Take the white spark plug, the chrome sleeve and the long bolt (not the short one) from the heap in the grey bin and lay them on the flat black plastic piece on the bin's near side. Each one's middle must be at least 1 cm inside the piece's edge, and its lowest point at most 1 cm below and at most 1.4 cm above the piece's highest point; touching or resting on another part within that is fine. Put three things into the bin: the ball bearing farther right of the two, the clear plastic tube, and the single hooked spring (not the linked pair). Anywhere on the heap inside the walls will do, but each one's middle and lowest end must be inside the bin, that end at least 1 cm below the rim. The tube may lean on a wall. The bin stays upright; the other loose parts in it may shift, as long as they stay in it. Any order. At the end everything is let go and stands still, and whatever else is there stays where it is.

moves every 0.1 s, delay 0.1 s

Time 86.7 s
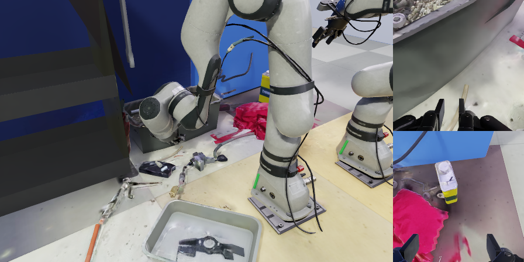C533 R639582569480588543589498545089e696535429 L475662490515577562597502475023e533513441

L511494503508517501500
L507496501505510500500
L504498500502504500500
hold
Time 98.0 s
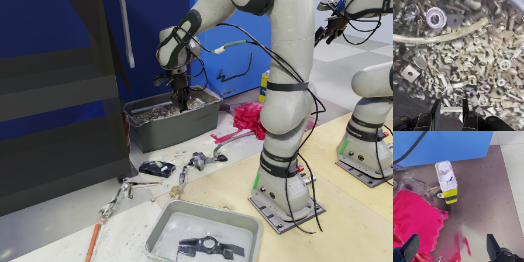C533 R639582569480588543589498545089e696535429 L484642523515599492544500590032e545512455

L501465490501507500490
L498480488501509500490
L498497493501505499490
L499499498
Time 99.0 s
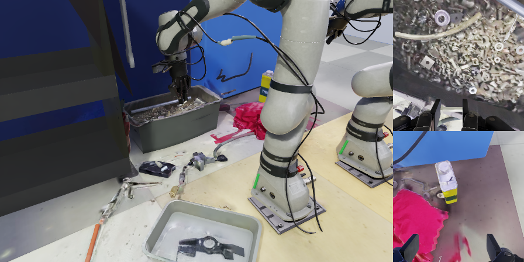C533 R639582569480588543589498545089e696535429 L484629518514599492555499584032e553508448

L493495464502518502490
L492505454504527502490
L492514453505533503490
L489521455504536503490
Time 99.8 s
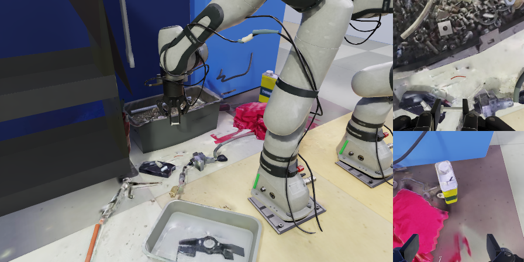C533 R639582569480588543589498545089e696535429 L477637485501600493600500506032e562506438

L480524466499538503490
L476528468497538503490
L473529469495538502490
L468533473495537502490
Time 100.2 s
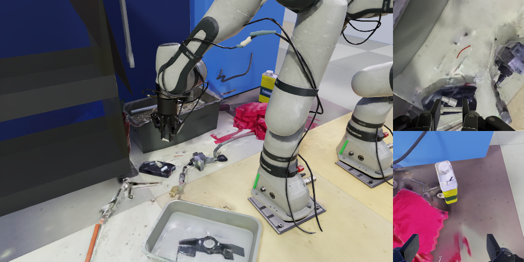C533 R639582569480588543589498545089e696535429 L469648470492599492586503449032e556506438

L464535476495535502490
L465534488496526502490
L470530498497518502490
L482521504499509501490
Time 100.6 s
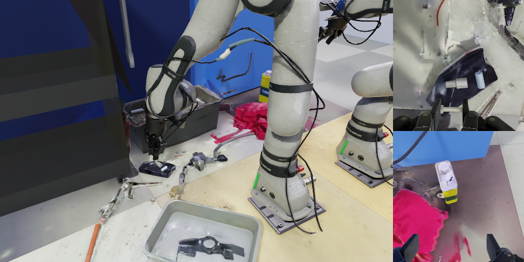C533 R639582569480588543589498545089e696535429 L456662462486599491554500416032e539511443

L492515501
L498510500
L498509502e493505509
L498507501e495504508
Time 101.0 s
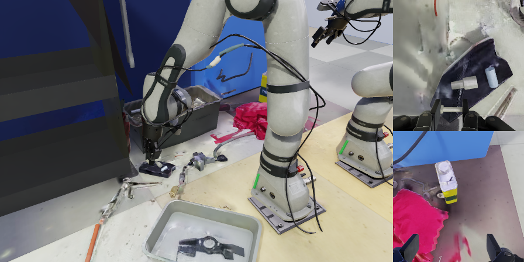C533 R639582569480588543589498545089e696535429 L453668462485599491550499414032e532515446

L499504502
L499500500500500500514
L499500499500500500512
L499500500500500500512
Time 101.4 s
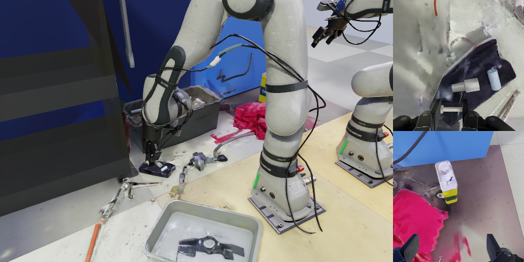C533 R639582569480588543589498545089e696535429 L452669463485599491550499414034e531515447

L499499500500500500506
hold
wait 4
R506498501 L500492500
R511496502500502500500 L500484501
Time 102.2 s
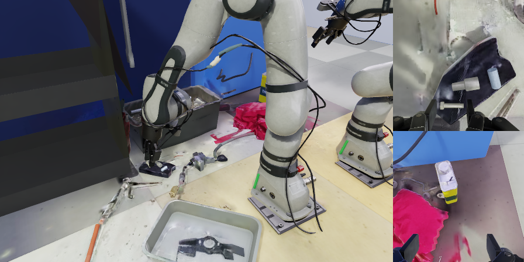C533 R639582569480588543589498545089e696535429 L452668463485598491550499414043e532515447

R525492504499506500500 L513475503
R534489505499508500500 L525473506
R546485508499512500500 L545471513499502500500
R550484508498515500500 L556469518499503500500
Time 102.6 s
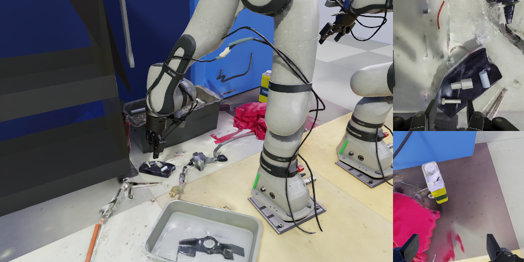C533 R650578571483588545593499536089e692535427 L459658465486599491549499413043e544510442

R553483509498518500500 L565470522498503499500
R552482511499519500500 L565473521498503499500
R552483511500518500500 L564478524497503499500
R552484509500517500500 L565481526497504498500
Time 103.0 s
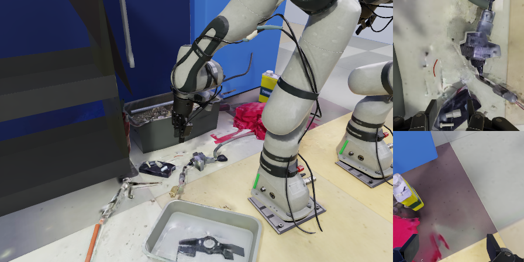C533 R672571575495588547600500510089e683532426 L485646474486598489545496411043e568506431

R545486508500513500500 L566483527496504498505
R538487508500510500500 L565484528495504498505
R525492506500506500500 L566488528495505497508
R517495504500503500500 L566490529496505497500e502504481
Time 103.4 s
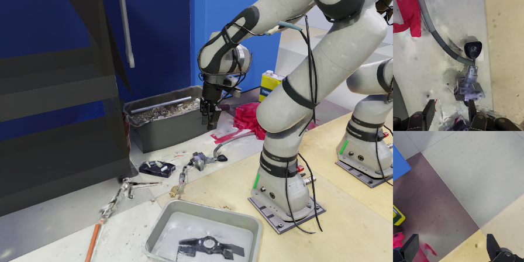C533 R690565578503588547600501491089e677528429 L513639486488598483537489408048e583508420

R506499501 L565491530497505498509e495502486
R503499500 L566492530497505498505
L565496530499505498509
L565498531500505499505
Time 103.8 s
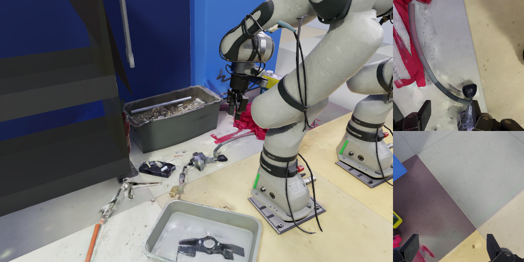C533 R693564579504588547599501490089e677527430 L541636499490597480529484406057e583509415

L565502531502504499509
L566502531503504500505
L564505531505505500507
L566507531505504501500
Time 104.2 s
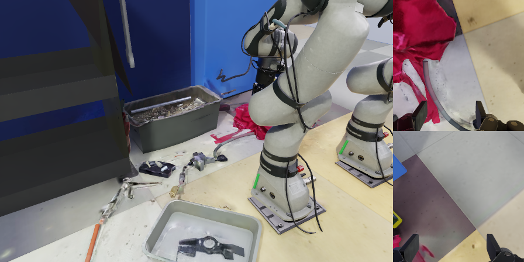C533 R693564579504588547599501490089e677527430 L568636512489598484521487403067e581507420

L566509530505503501500
L565511530504503501500
L564513529504502501500
L564515529504501501500
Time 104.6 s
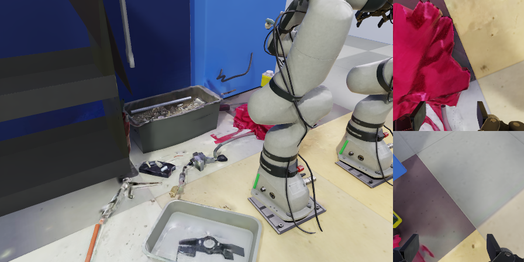C533 R693564579504588547599501490089e677527430 L597639524487599492515494401069e580506433

L565517528504500501500
L564518527
L559519524
L554519520501500501500
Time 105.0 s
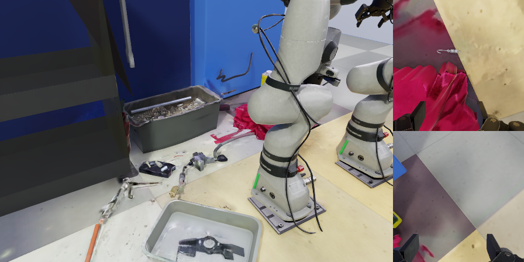C533 R693564579504588547599501490089e677527430 L624646535487599496514498401069e578509457

L537514512
L523509507
L506503505
L502502503
